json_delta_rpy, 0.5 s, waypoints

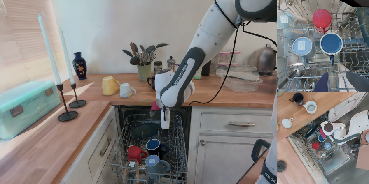R 460 56 -89, -3 -3 -100, 67 -74 1, 44. Camera -39 569 446, 76 -53 -38, -59 -80 -6

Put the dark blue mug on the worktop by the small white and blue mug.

{"arm": {"position": {"x": 7.4, "y": -5.8, "z": -128.3}, "rotation": {"roll": -1.1, "pitch": -0.4, "yaw": 6.3}, "grip": 0.53}}
